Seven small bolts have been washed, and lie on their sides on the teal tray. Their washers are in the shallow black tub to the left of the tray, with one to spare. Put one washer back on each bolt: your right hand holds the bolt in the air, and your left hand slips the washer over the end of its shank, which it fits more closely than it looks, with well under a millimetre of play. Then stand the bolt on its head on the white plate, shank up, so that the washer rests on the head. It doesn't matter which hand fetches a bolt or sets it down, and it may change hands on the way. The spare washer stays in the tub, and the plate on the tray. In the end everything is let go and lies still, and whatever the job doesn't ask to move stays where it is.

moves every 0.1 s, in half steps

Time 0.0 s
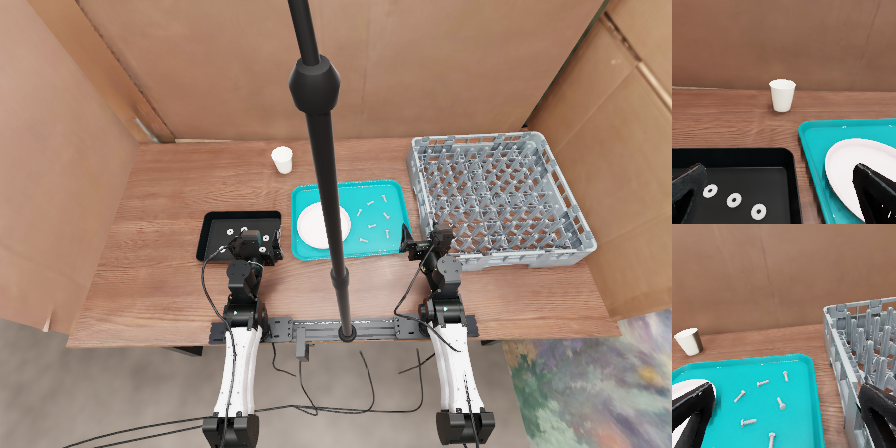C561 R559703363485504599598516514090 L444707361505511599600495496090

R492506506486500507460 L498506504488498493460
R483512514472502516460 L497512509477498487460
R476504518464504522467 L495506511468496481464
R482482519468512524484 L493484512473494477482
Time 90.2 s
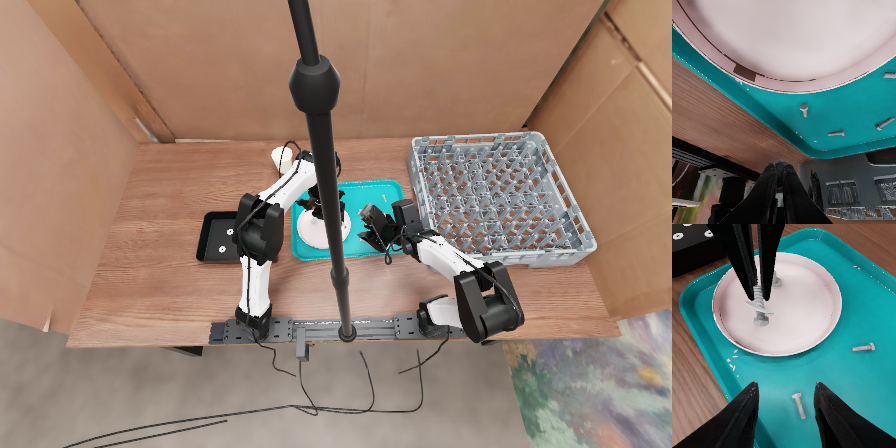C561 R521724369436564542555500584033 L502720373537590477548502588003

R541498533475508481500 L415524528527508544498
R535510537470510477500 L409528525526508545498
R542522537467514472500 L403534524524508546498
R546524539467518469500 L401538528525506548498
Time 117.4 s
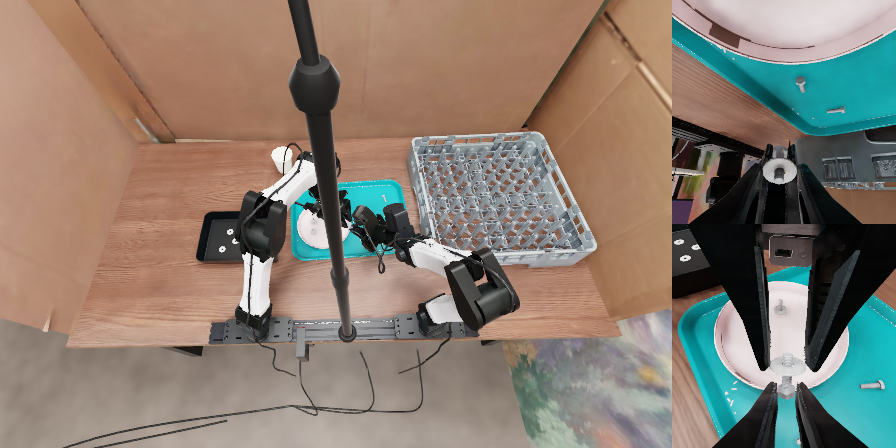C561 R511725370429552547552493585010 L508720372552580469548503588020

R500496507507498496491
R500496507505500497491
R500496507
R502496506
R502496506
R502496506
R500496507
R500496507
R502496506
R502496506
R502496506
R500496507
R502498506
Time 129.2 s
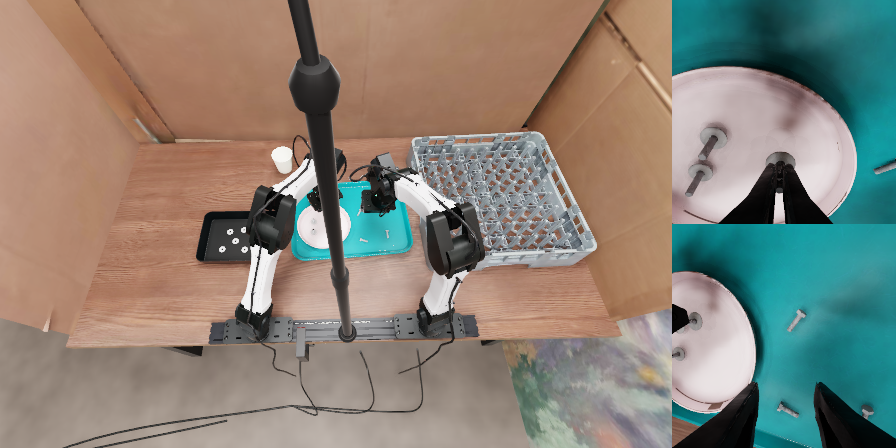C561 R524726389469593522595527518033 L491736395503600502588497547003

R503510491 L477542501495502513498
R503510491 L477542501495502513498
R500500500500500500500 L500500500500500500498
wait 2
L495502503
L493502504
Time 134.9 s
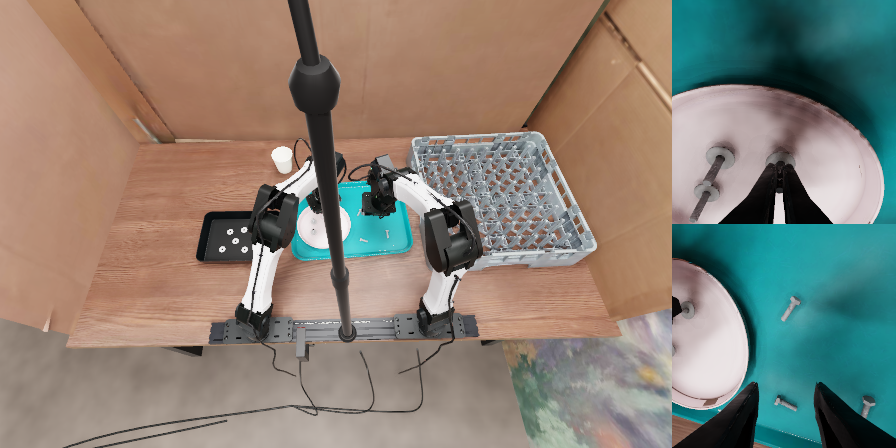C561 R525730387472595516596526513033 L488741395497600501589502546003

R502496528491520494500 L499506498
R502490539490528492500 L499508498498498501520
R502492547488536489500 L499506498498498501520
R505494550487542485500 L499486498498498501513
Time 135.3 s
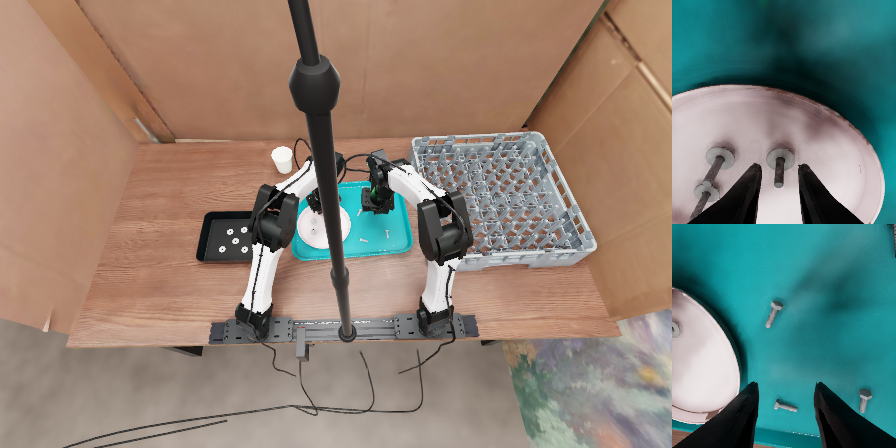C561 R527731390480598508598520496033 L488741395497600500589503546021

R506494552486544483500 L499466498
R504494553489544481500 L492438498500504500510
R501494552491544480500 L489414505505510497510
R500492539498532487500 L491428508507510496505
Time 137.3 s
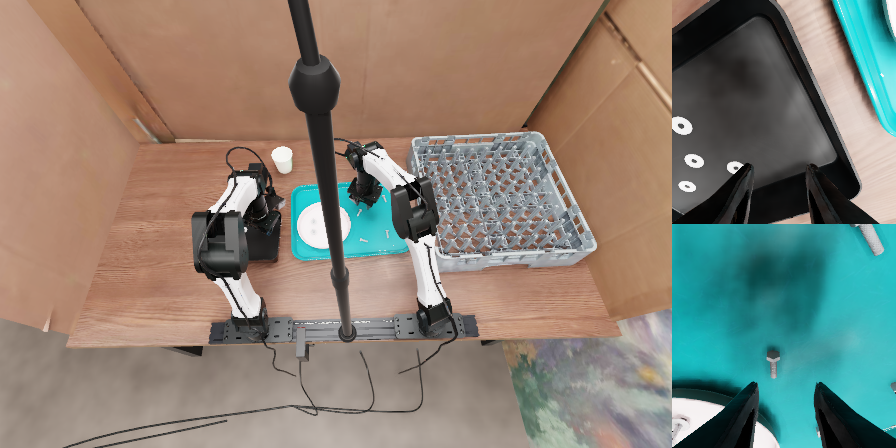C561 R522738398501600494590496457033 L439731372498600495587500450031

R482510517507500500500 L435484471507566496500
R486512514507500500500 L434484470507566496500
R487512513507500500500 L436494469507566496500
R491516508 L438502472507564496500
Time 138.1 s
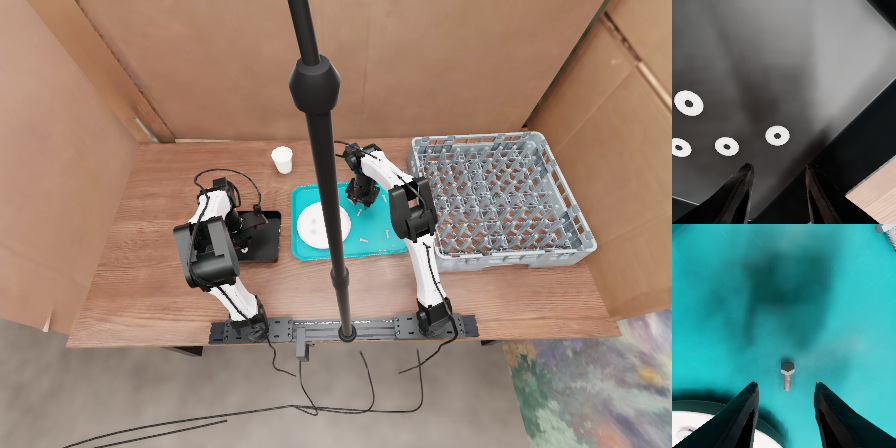C561 R520740400500600497590499456033 L422736364499600497556498417031

R497516502 L493524493503516498500
R497516502 L498526494502510496500
R496516501 L504524495501506497500
R497514499 L505522497
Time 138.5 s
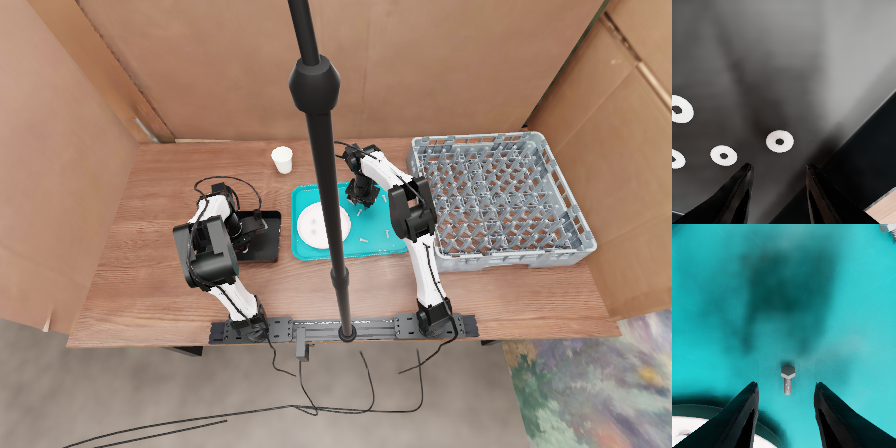C561 R520741400500600497590499456033 L420740364499600499552500414031

R497512499 L506520498
R497512499 L506520498
R497512502 L505520497
R497512502 L505518497
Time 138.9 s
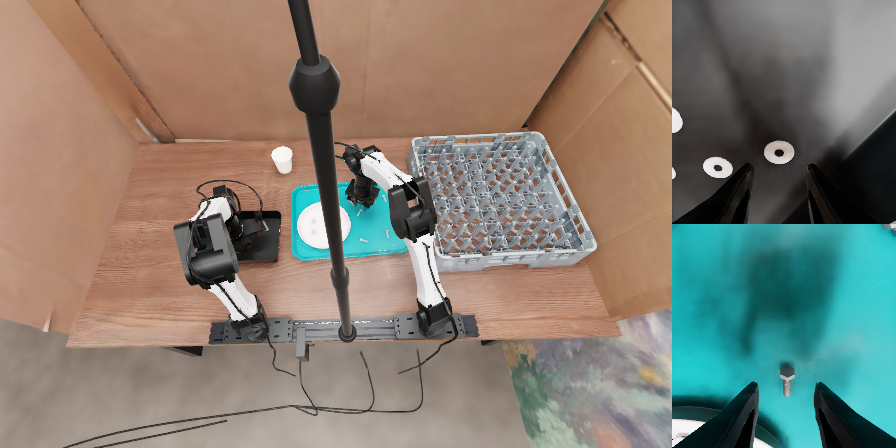C561 R520742400500600497590499456033 L420743364499600499551500414031

R497510502 L505512497
R497510502 L506506498
R497510502 L504502499
R497510502 L504502499
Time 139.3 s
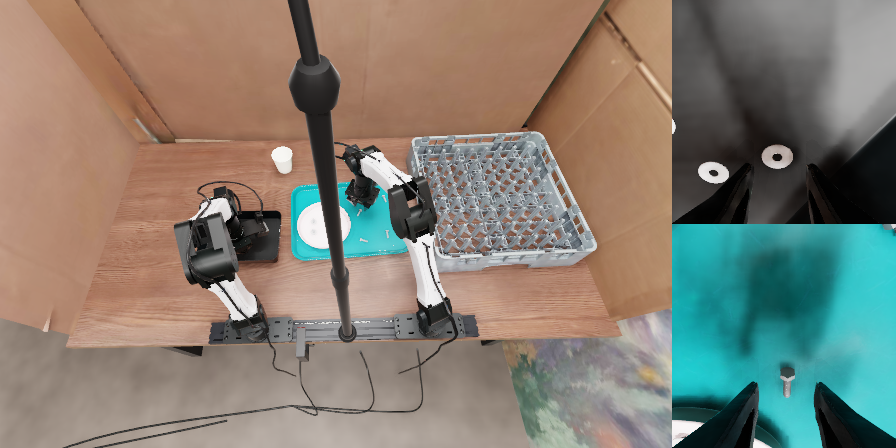C561 R520742400500600497590499456033 L421744363499600498551499414031

R497510502 L504502499
R497508499 L504502499
R499504498 L504502499
L504502499
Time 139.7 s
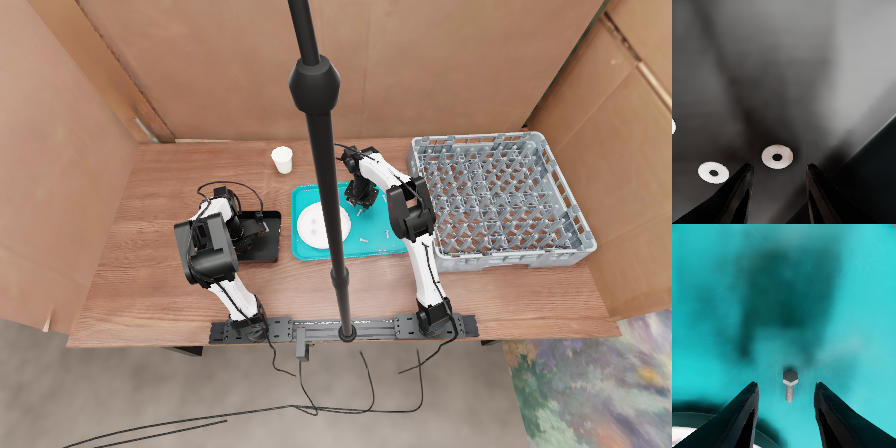C561 R520743400501600498590498456033 L421744363499600498551499414031

L504502499
L504502499
L504500499
L503500501
L504500502
L504500502
R502506499 L502504503502500496500
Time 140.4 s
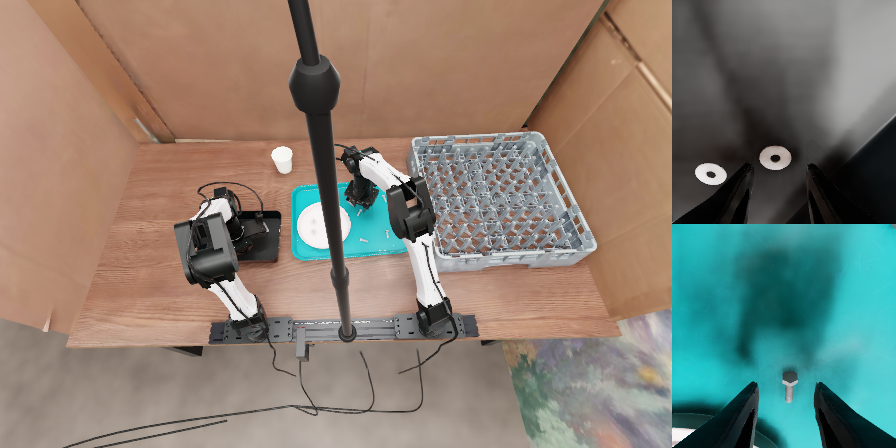C561 R520743400501600498590498456033 L421745363499600498551499414031

R503512501500504500500 L501508504
R504514499 L498510504504500495500
R504510499 L499508503
R504512499500504500490 L503508501
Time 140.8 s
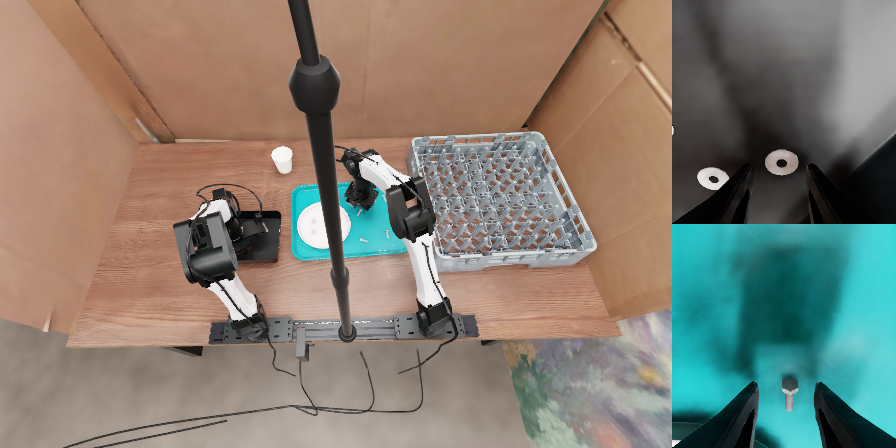C561 R520745400501600498589498455031 L420746364500600500551500414031

R504516499500504500490 L504510499
R504510499499502498495 L504508499
R504506499 L503504501
hold
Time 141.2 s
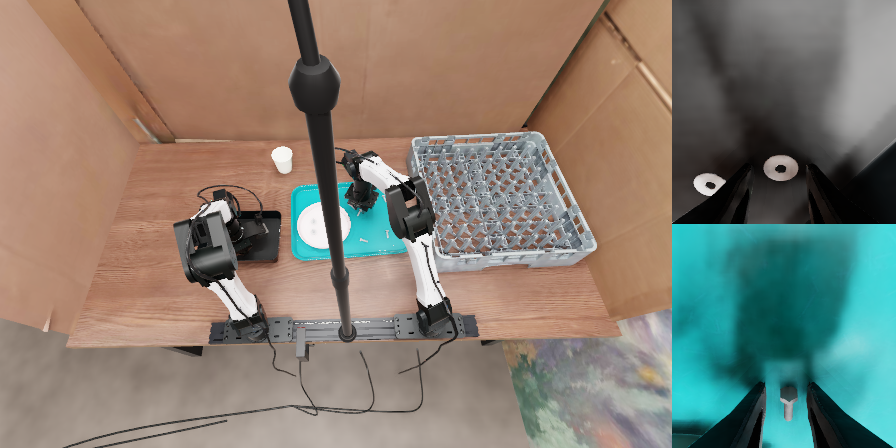C561 R520747400501600498589498455024 L420747364500600500551500414031

hold
hold
hold
hold
hold
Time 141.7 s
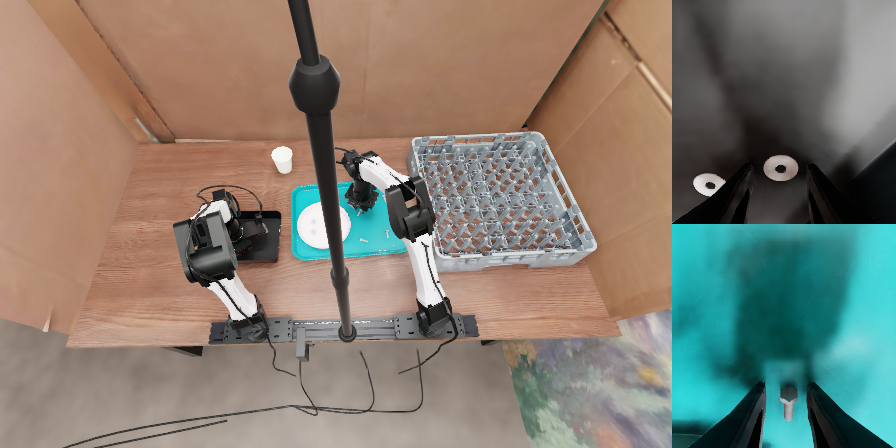C561 R520747400501600498589498455024 L420747364501600500551500414031

hold
R501500504
R501500504501500502476 L503502501500500500480
R499500503501500502476 L500504500500500500480
R498500501499500503491 L498504501501500502490
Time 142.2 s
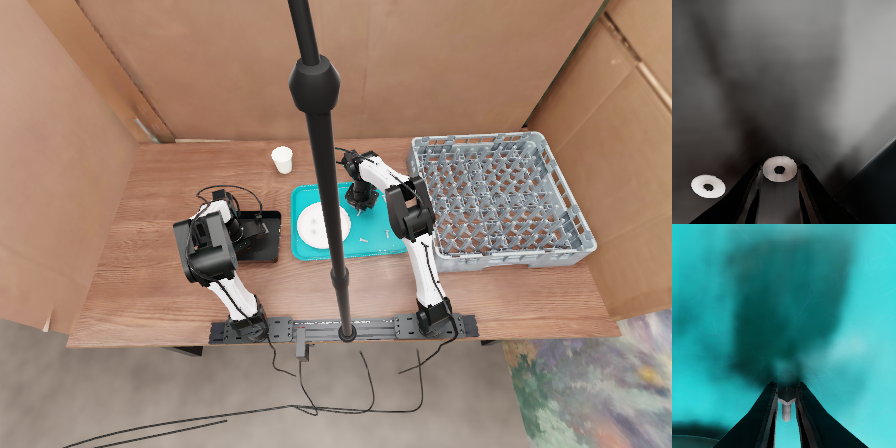C561 R521747400502600498589497455010 L420747364501600500551500414020

R498500501499500503491 L498504501501500502491
R498500501499500503491 L498502501501500502491
R498498501 L498502501500500500491
R497492502 L498494501
R497484502 L498486501
R496482505 L498484501
R496480505 L498482504
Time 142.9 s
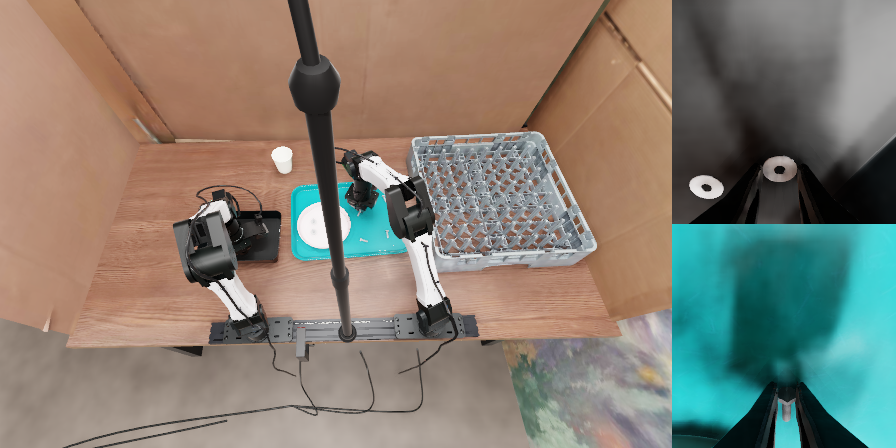C561 R521747400502600497589497455010 L421747363502600500551499414020

R494478506 L496480505
R494478506 L494478509
R494452502501506512491 L495452511505500504490
R491426497496510519491 L493426512505500504490
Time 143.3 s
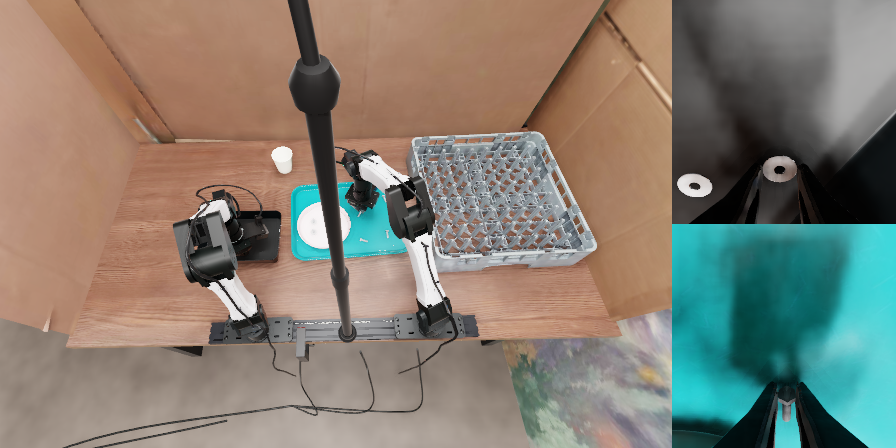C561 R521746398503600494589495454010 L421746361504600496551494414020

R486418493495516532491 L502402521511502502490
R481414496496520541491 L507388529517502503490
R485418496498520537491 L510402529518502502490
R483418490497520538491 L531416528518502498490
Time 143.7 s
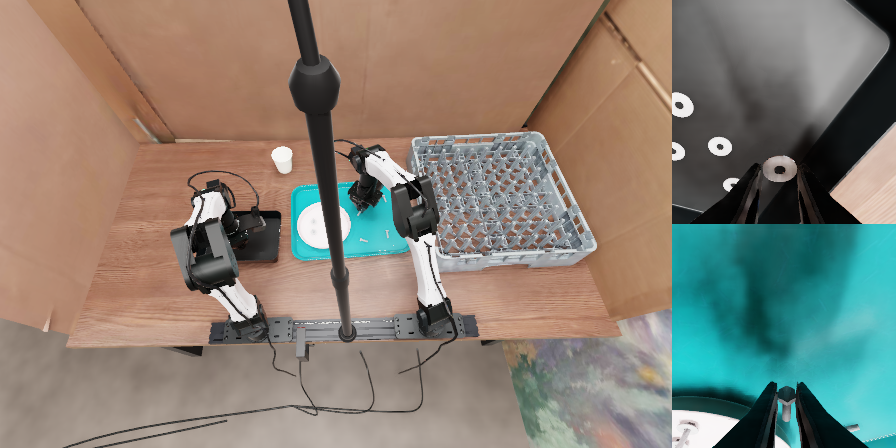C561 R520741397490599488585502447010 L422734362505600497550495414020

R481422482495520539491 L554422524516504492490
R484428477494518538491 L566422523517504489490
R485434471490518538491 L574430527520502487490
R484436470490518538491 L583440523520502484490
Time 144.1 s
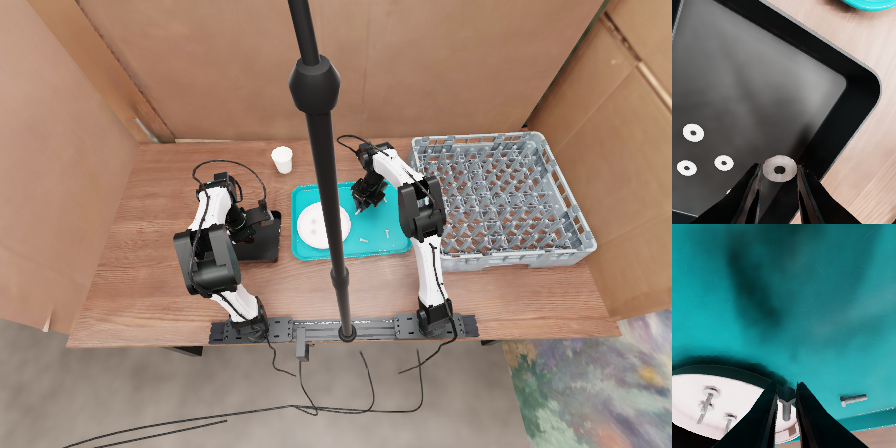C561 R519737394475596484579510439010 L432727364512599500547494412020

R485438467490518538491 L587446518519502482490
R484438465488520539491 L590448516518502481490
R483436468488520539491 L592450515517502479490
R483438471490518538491 L588454513517500479490
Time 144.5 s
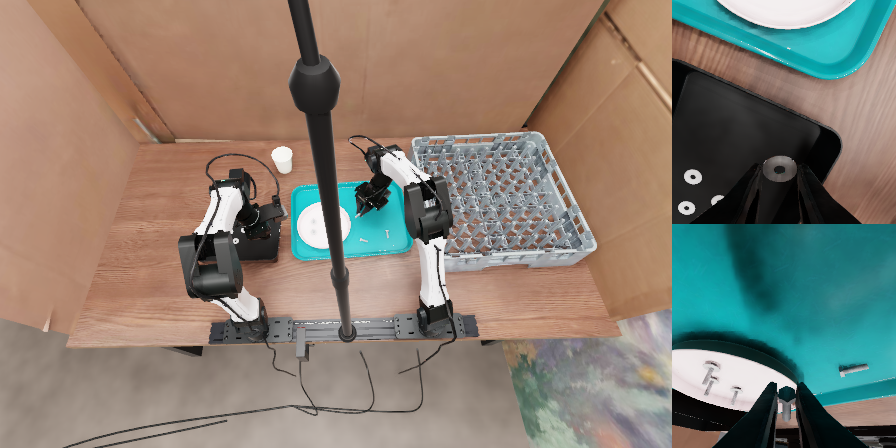C561 R518734388461589477571513431010 L446724366523597504543494410020

R482440469488518539491 L590454512516500477490
R480440467486518541491 L594454511516500477490
R481440472490518538491 L589458507514500478490
R481440472488518539491 L588458506514500478490
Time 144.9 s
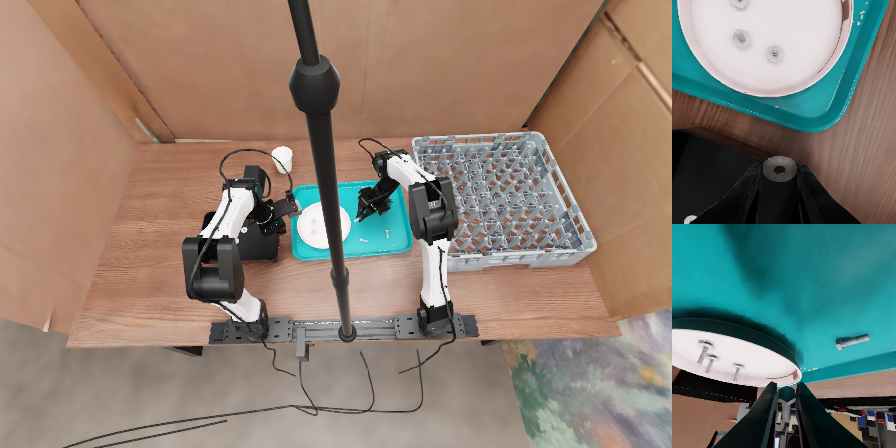C561 R517732383448580471563513424010 L459720369533594510540495409020

R482438469486518541491 L590458502513500477490
R482440473490518538491 L583462497512502478490
R486444486497514531491 L584462496512502478490
R488446496503508522491 L587460497512500478490
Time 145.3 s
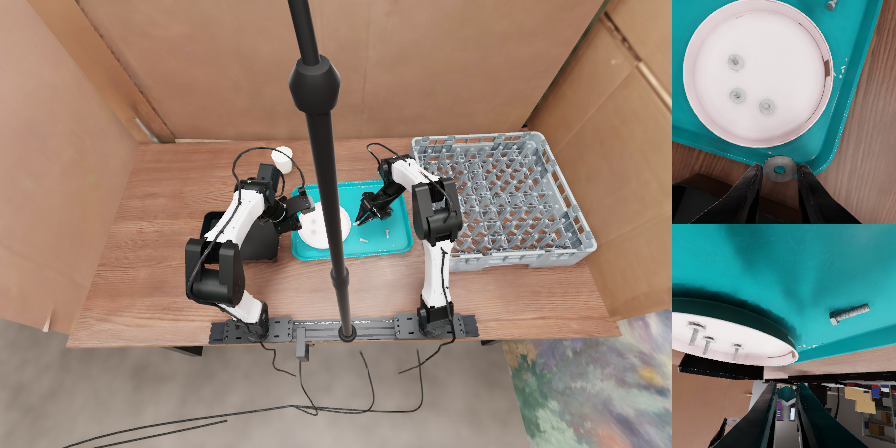C561 R516731378437571468556512418010 L472718371543589514537497407020

R489448502507506517491 L580462494510500479490
R493452504510504515490 L582462493509500477490
R494454506511504512490 L585462494509500477490
R496456505511504512490 L577462492508500480490
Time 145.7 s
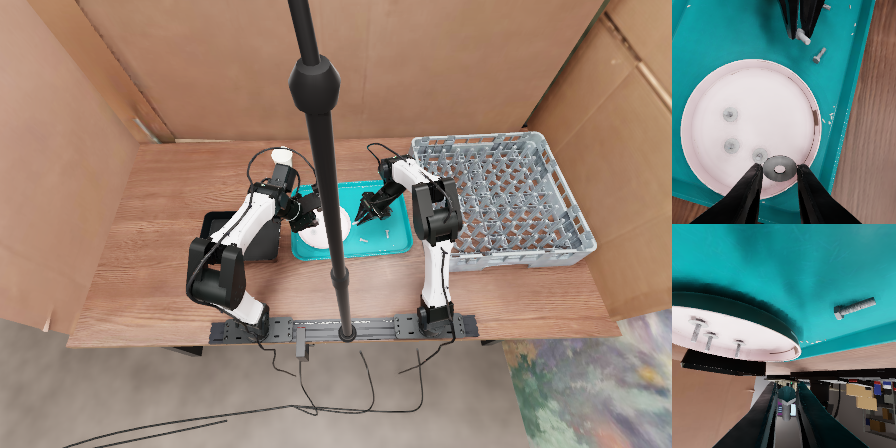C561 R515730378436570468556513418010 L485715373552583518535498406020

R496456505511504512491 L575468490506500484490
R495454503508504512491 L577474492506500484490
R495454503508504512490 L567480491504500488490
R496456505511504512490 L557492491499496491490
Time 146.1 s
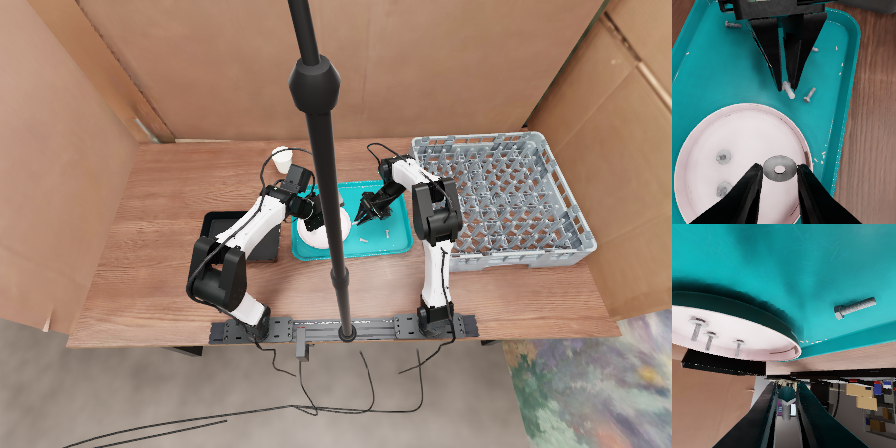C561 R515730378436570468556513418010 L496712374559578521533501406020

R496456505511504512491 L550502493498496497490
R496456505511504512490 L545508491
R496456505509504510491 L534508494
R497456502509504510490 L519500499501494502490
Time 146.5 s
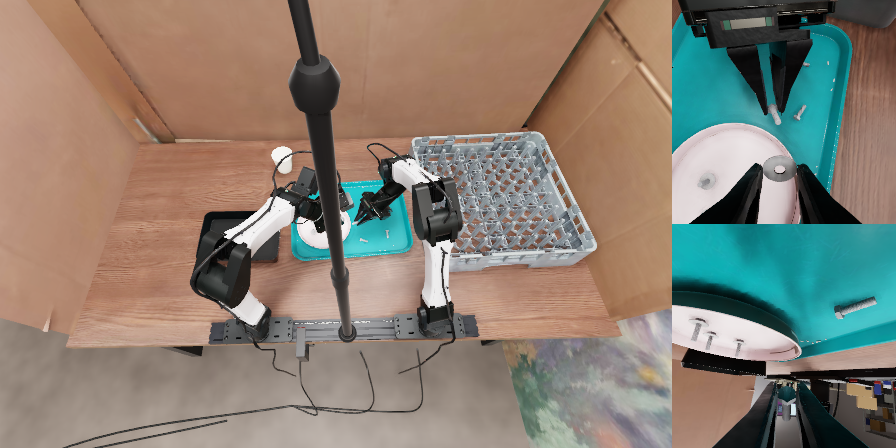C561 R515730378436570468556513418010 L503714373561577519532498405020

R496456505509504510490 L516498502501494502490
R496456505509504510490 L516498502
R496456505509504510490 L519500499
R496456505511504512490 L520498501
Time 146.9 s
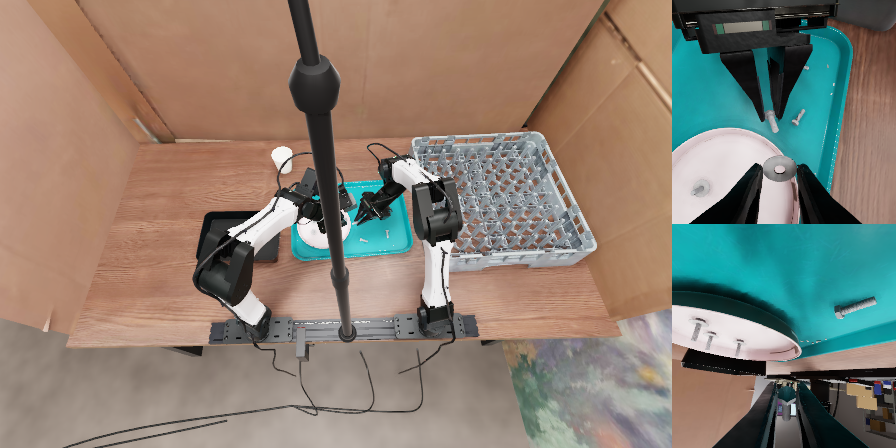C561 R515730378436570468556513418010 L506715373561577519533497406020

R496456505511504512490 L521494503504496502490
R495456503509504510490 L519494504504496502490
R497456502509504510490 L515490504504496502490
R497456502509504510490 L511486505506496501490
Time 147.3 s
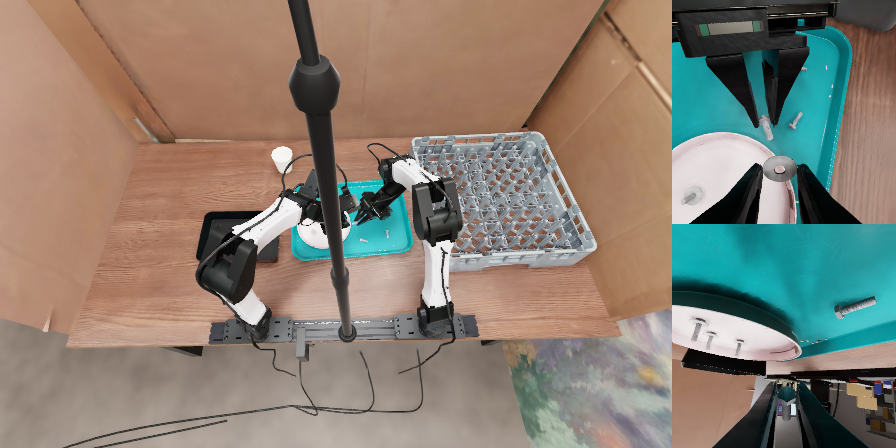C561 R515730378436570468556513418010 L507717372560578518533496406020

R497456502509504510490 L509482506508496502490
R497456502509504510490 L508482504508496502490
R497456502509504510490 L508484504506498501490
R496462505507504510490 L505484504506498501490
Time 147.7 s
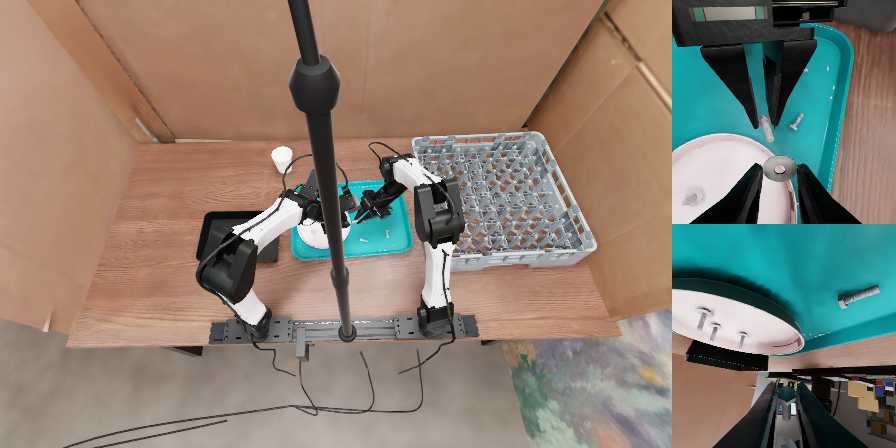C561 R515726378434569470555517418010 L508717373560578519534497406020

R498476504504502507490 L505482504506498501490
R498492501 L505482504506498501490
L505482504506498501490
L505482504506498501490
L505482504506498501490
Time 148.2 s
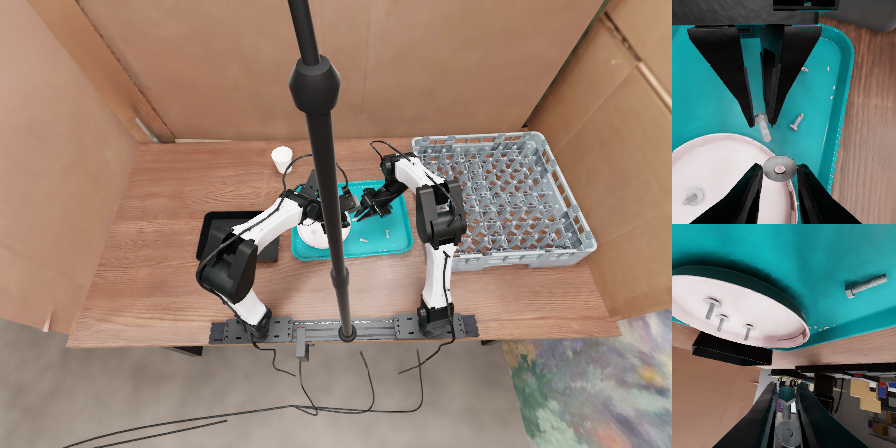C561 R515725379433568471554519418010 L508717373560578519534497406020

L505482504506498501490
L505482504
L503484505
L502486503
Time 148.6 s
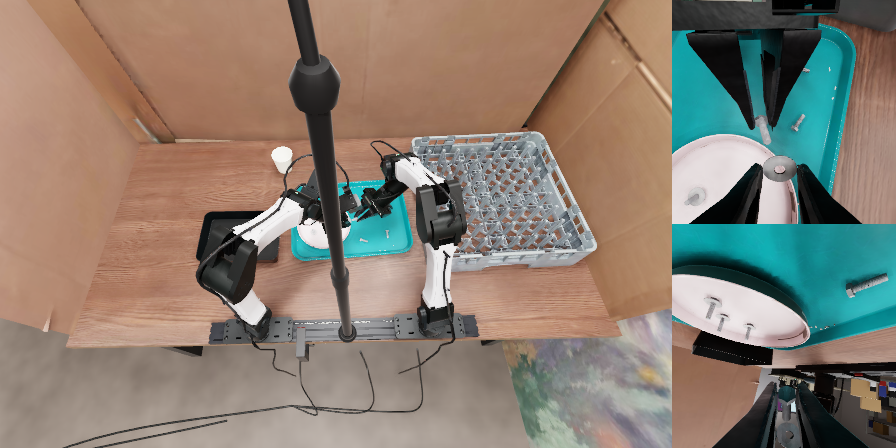C561 R515725379432568471553519418010 L508717373559578520534498406020

L502484503
L501486502
L501486502
L503486501
L501486502
L501486502
L501486502
L501486502
L501486502
R495492496507492510490 L507488503504500495490
R491486494511486517490 L509490503503502493490
R491488494511486517490 L509492503503502493490
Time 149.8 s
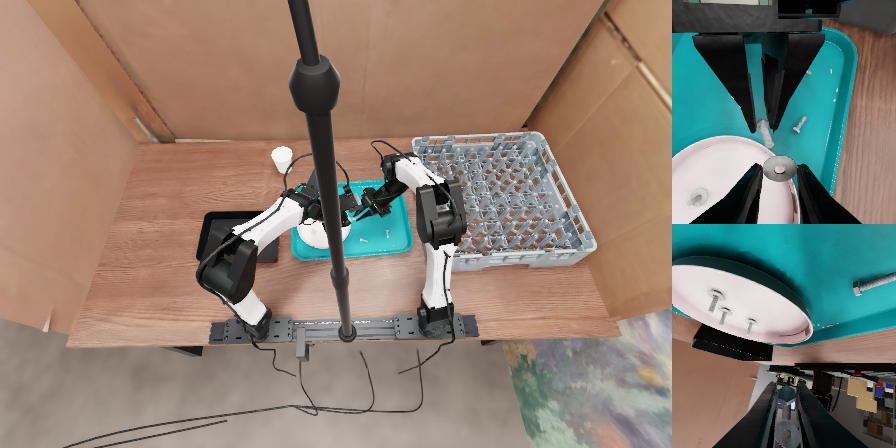C561 R514724379430566472555524420010 L508716374559578521535499406020

R491486490514484517490 L509494499501502494490
R491486490515482519490 L508494497
R492488488513484515490 L508496497
R492488488517480518490 L508494497
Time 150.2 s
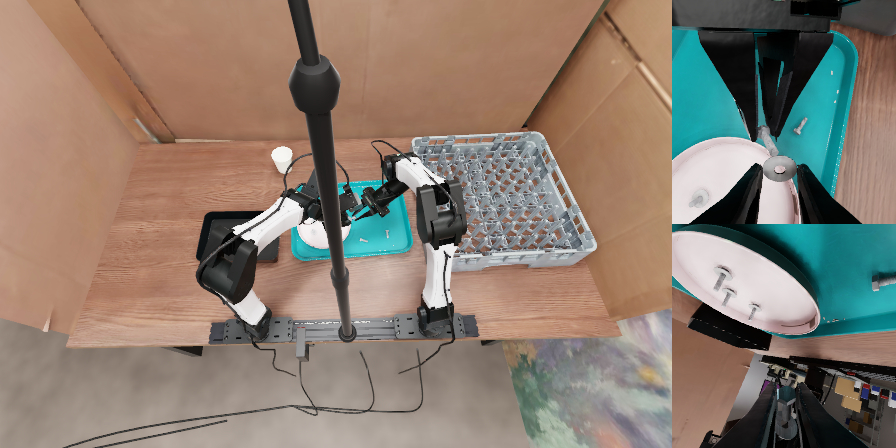C561 R513722378427562471558534426010 L509716374559578521535499406020

R492488488521478517490 L506494498
R493490490527474518490 L506494498
R494492492529474519490 L508494497
R496494493522480514490 L506494498
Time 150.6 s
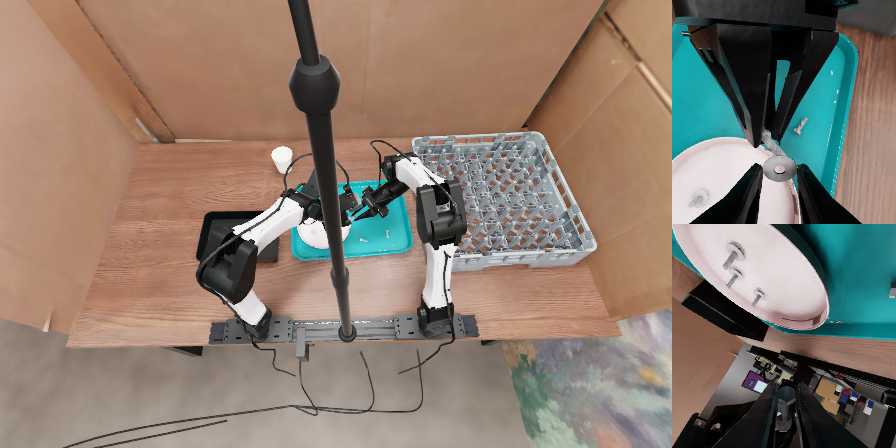C561 R512720377425560470563547438010 L509716374559578521535499406020

R497498492513488508490 L506494498
R498498494505492504490 L506496498
R500500493 L508494497
R500500493 L508494497
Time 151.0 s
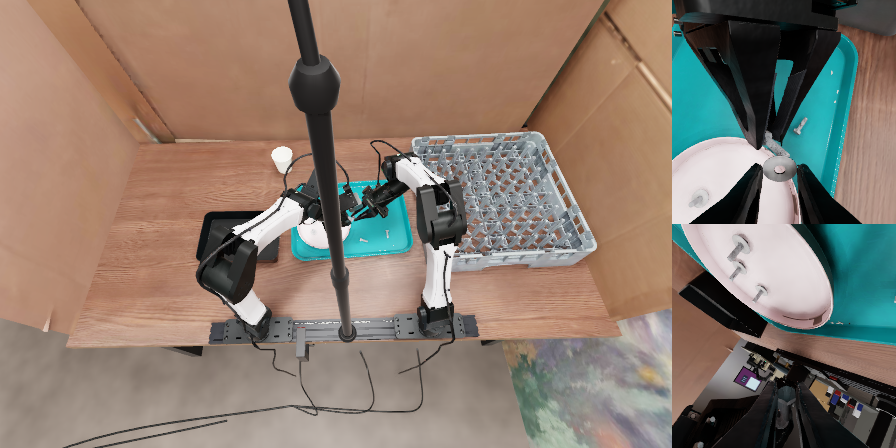C561 R512720377425559470564551442010 L509716374559578521535499406020

R499500496 L506494498
R499500496 L506494498
R499500496 L506494498
R499500496 L506494498
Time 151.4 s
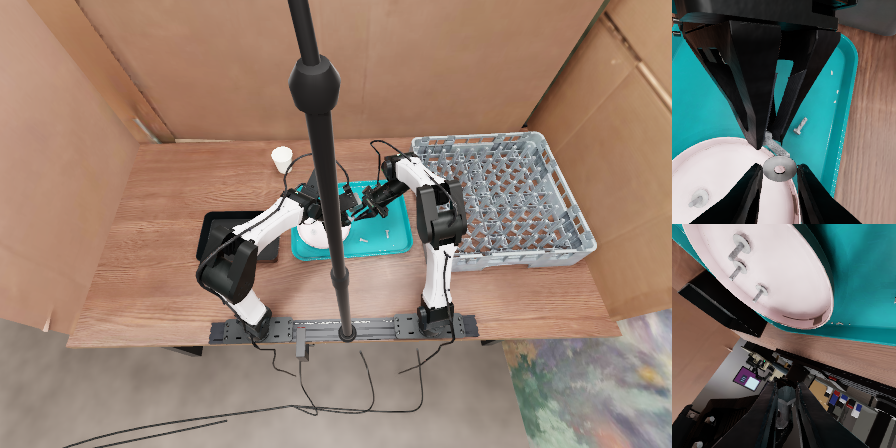C561 R512720377425559470564551442010 L509716374559578521535499406020

R499500496 L506494498
L506496498
L505496497
L502498496
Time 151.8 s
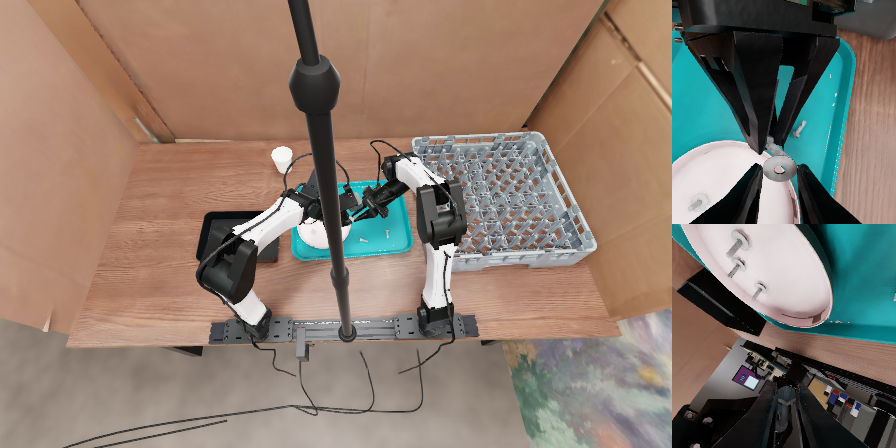C561 R512720377425559469564551443010 L509716374561577521534498406020

hold
hold
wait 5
R497500499489508498491
R496498501481516496491
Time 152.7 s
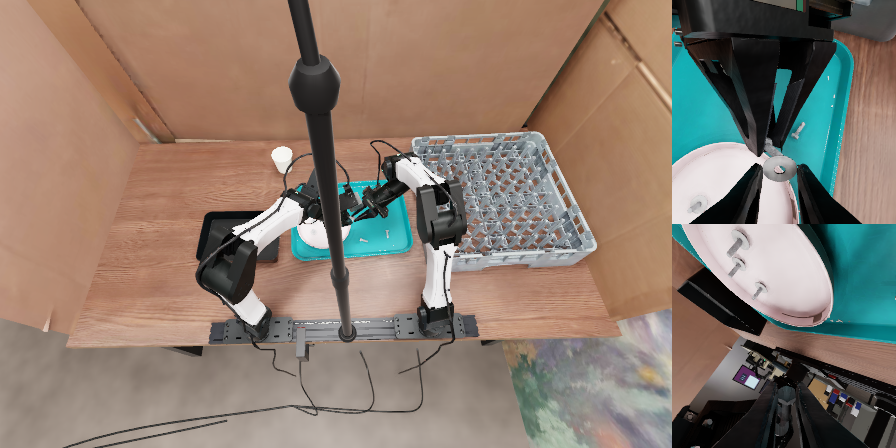C561 R512720376425559469563550441010 L510715374561576521534498406020

R496498501471524493491
R497500499466526489491 L499504498
R499502498462528487490 L499504498
R498502501462528487490 L499506498
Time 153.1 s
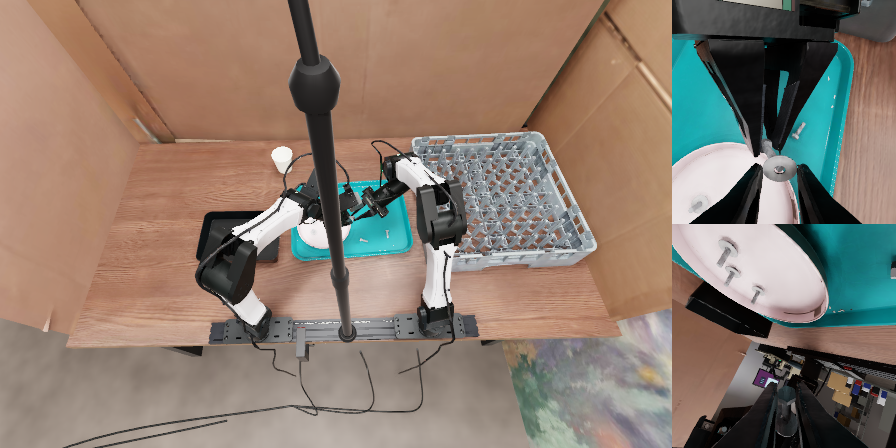C561 R512719377424558469558538428010 L510715374561576521534499406020

R498502501462528487490 L499506498
R498502501461530485491 L499504498
R499500498462526487490 L501504497
R499500496465524487491 L501504494
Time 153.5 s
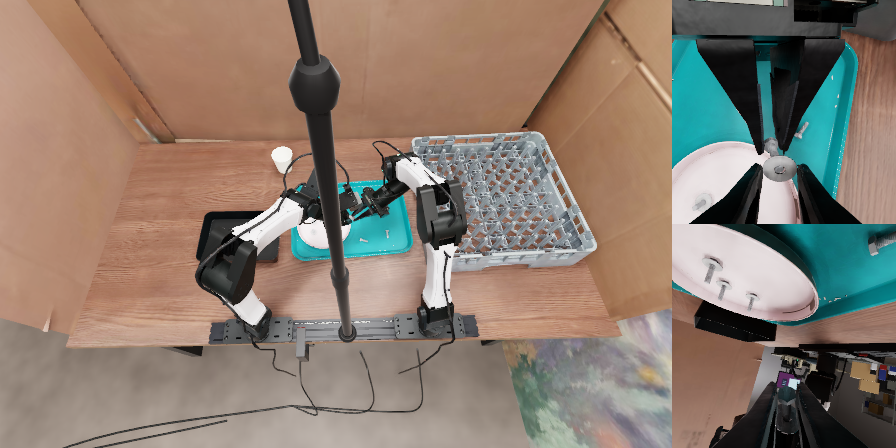C561 R512719376425558468551521417010 L509715374561576522535500406020

R499498491465524487491 L503504493
R501498490462524487491 L504502495
R500496486459524486491 L504502495498504497490
R500494483458522487491 L504502495
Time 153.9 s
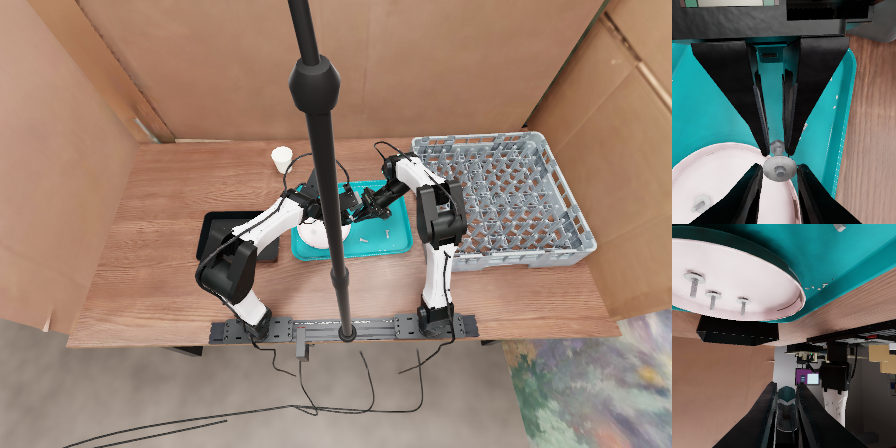C561 R512719375425556466543503410010 L510715374561576521534499406020

R499496488469518490491 L502502496
R498498494481512493491
R499500498489506495491
R499500498493504497491
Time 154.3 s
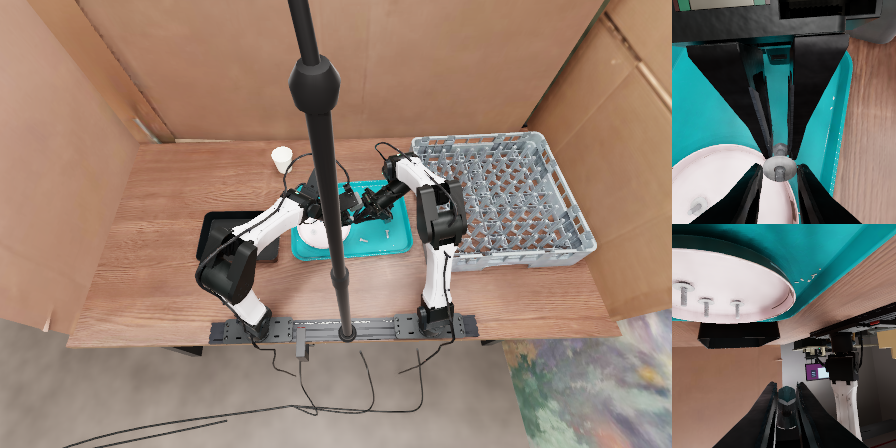C561 R512718374425555465539494408010 L510715374562576521533498406020

R499500498493504497491
R499502498496504498491
hold
hold
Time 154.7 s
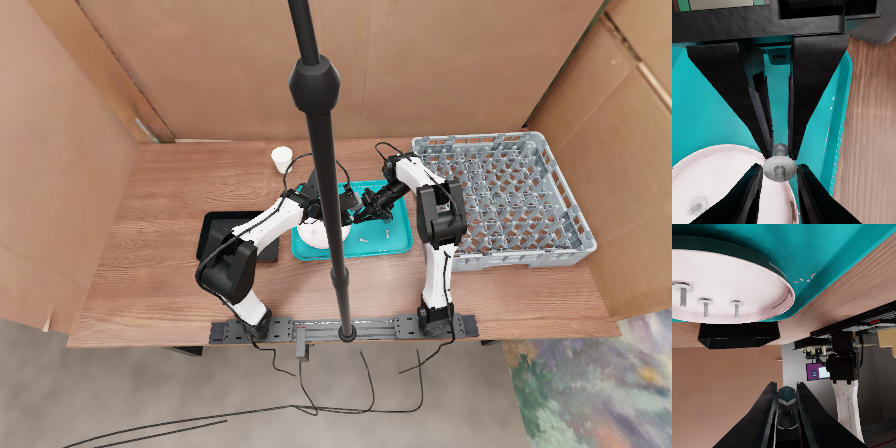C561 R512718374425555465538493408010 L510715374562576521533498406020

hold
hold
hold
hold
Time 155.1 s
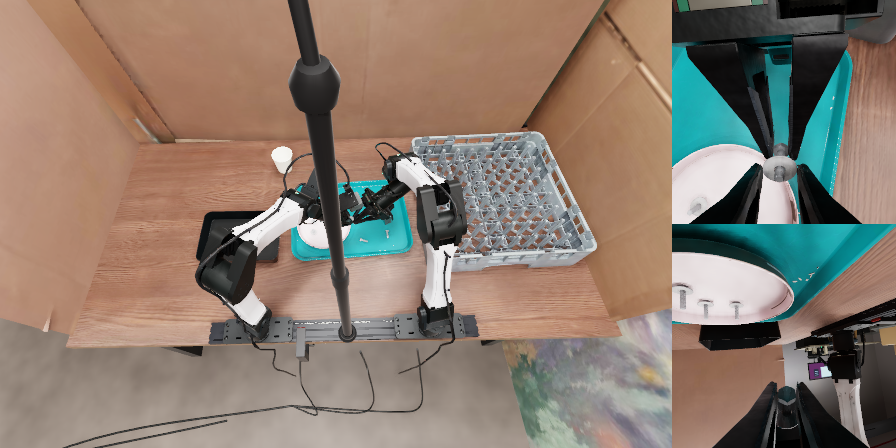C561 R512718374424555465537492407010 L510715374562576521533498406020

hold
hold
hold
hold
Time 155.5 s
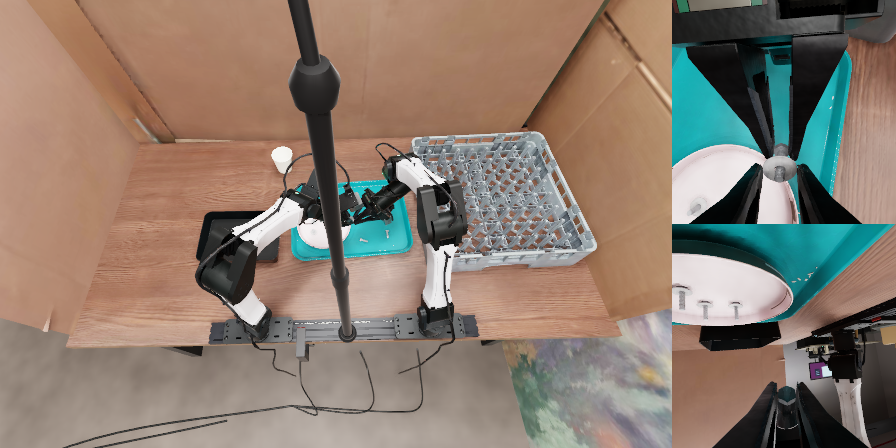C561 R512718373424555465536491407010 L510715373562576520533498406020

L500502500500500500514
L500502500500500500506
hold
L498504501
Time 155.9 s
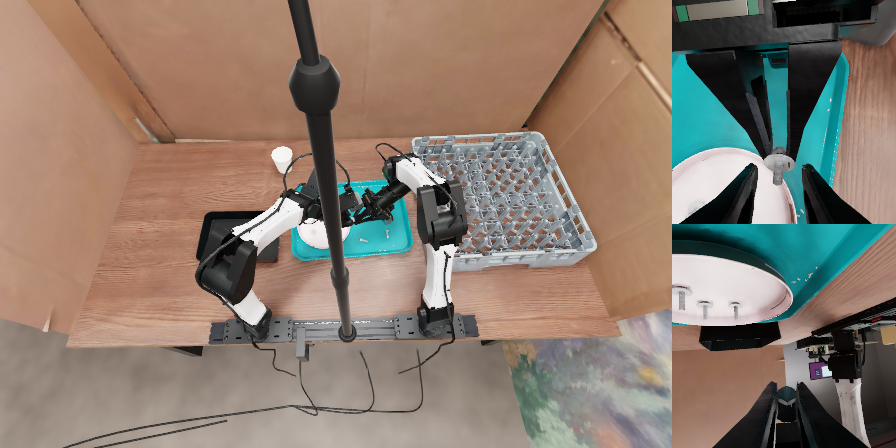C561 R512718373424555465536491407010 L511714373563575520532498405026

L497506502
L497504502
L497506502
L497506502
L497506502
L496506501
L494506502
L495504503
L497504502
L497504502
L495504503
L495504503
L497504502
L497504502
L497504502
L497504502
L497504502
L495504503
L497502502499498503474
L500502500500500500474
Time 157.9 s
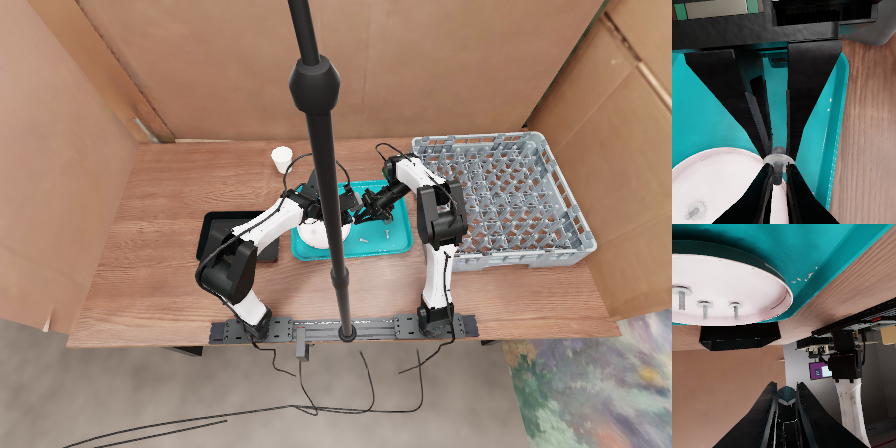C561 R512718373424555465536491407010 L510714373563575520532498405005

L500502500500500500493
hold
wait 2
R498500501499500498514
R498498501497500499514
